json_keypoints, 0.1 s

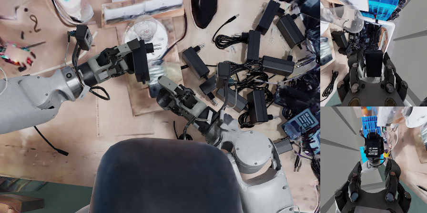R 371 18 221, 56 81 -13, -15 -6 -99, 69. L 451 85 207, 56 -83 -3, 17 7 98, 53. Camera 142 0 1280, 17 2 -99, 10 -100 0
{"right": {"points": [303.1, -80.1, 237.5, 377.3, 20.4, 265.3, 364.3, 14.9, 177.5]}, "left": {"points": [384.7, 184.8, 211.2, 457.4, 87.6, 242.8, 445.2, 82.5, 171.2]}}

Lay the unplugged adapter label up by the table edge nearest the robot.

{"right": {"points": [316.8, -59.1, 235.4, 390.9, 41.5, 263.7, 377.7, 36.3, 175.3]}, "left": {"points": [384.7, 184.8, 210.9, 454.0, 86.3, 222.5, 448.7, 84.0, 191.1]}}
